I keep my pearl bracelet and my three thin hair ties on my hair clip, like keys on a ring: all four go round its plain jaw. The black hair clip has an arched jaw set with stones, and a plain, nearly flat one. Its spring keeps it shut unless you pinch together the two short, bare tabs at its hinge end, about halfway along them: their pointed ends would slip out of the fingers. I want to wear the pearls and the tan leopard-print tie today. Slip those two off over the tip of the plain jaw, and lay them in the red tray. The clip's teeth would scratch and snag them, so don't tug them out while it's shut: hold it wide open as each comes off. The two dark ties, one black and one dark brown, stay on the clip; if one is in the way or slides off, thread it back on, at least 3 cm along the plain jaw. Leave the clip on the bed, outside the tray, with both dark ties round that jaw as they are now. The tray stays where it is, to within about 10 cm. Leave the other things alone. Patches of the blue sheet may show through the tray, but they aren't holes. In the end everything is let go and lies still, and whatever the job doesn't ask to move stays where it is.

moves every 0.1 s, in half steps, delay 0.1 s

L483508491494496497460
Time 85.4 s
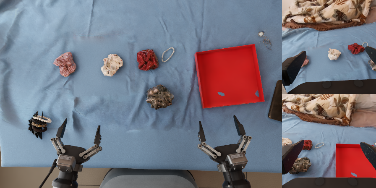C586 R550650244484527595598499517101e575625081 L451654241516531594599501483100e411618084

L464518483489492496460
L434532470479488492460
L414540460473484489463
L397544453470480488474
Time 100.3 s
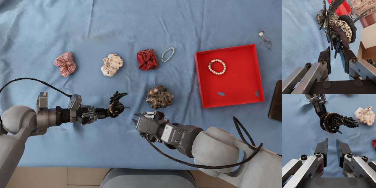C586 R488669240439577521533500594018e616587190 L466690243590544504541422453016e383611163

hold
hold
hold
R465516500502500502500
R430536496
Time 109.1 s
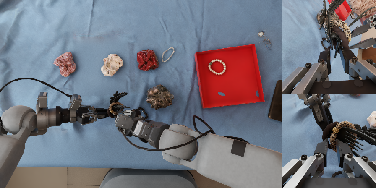C586 R469687242437574523536501593015e595585208 L466690243590544505541422453016e383611163

R500498502500500500489
hold
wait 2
R514478502
R530458505
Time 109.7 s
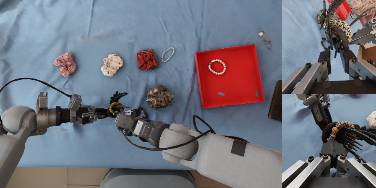C586 R469686242437574523536501593004e596584208 L466690243590544505541422453016e383611163

R546444506
R551440501
R554436491
R556434484e565466455
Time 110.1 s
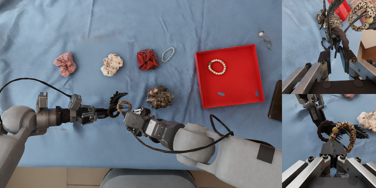C586 R478676244437574524536501593004e605577203 L466690243590544505541422453016e383611163

R573452489498500498497e567472445
R591468500497502495497
R610498520497504491497
R620522532496504487497
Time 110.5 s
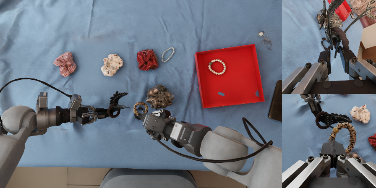C586 R494668243439576523536501593004e617571194 L466690243590544505541422453016e383611163

R629536539495504485497
R632534546496506487497
R632536544496506487497e527500462
R633536542495506485497e522504467
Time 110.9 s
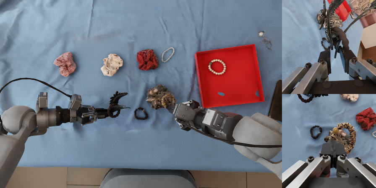C586 R519674250446582521538501593004e623566187 L466690243590544505541422453016e383611163

R631536542494506487497
R630536544494506487497
R634536544495506485497
R634534544497506485497
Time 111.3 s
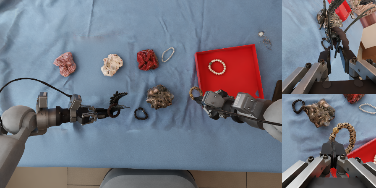C586 R544681257455587519540501592004e626566183 L466690243590544505541422453016e383611163

R635536542496506487497e503514492
R635540540494506487497e498520498
R615554537496506489497
R594568531498506489497
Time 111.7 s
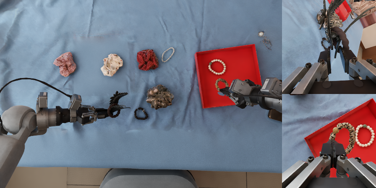C586 R569688265463591517543500590004e626569183 L466690243590544505541422453016e383611163

R555586512497504493497
R527594499
R509578494
R509558494
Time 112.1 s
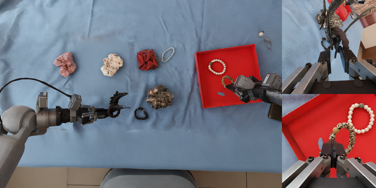C586 R577703268466593517544500590004e621575188 L466690243590544505541422453016e383611163

R509530497500500500515e494524499
R505514497500500500515e499516496
R502502498500500500512
R502502498
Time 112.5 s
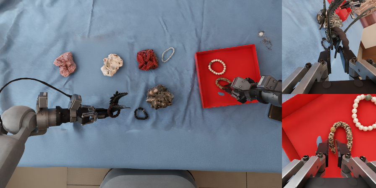C586 R578708268466593517544499590016e620579188 L466690243590544505541422453016e383611163

R503476496
R503450496
R477418492
R451406481
